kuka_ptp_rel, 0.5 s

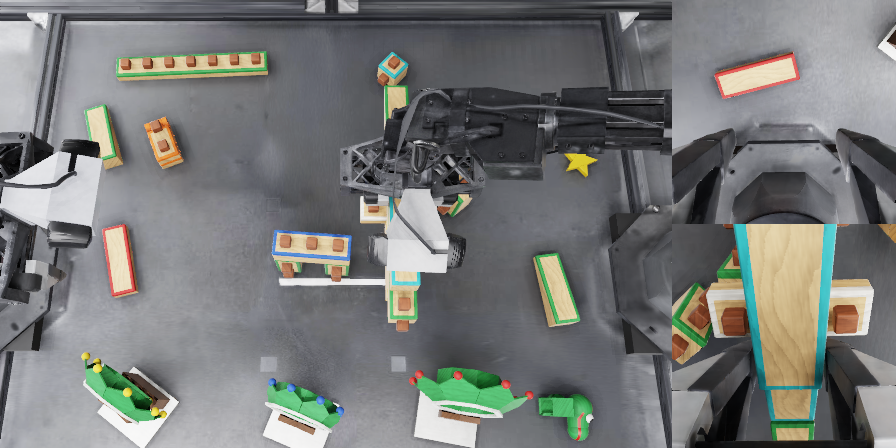R joints -11 10 11 -4 68 -99, 84 -81 122, 4 -1 -100, 1 100 -1, 31. L joints -1 -39 40 0 81 0, -1 276 213, -1 -13 -99, -100 0 1, 56. Camera -156 -1 806, 29 0 -96, 0 -100 0

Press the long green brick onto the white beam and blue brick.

R: PTP_REL {A1 0.33, A2 -0.06, A3 1.42, A4 -0.37, A5 -2.02, A6 0.88}
R: GRIP(0.0)
L: GRIP(56.8)
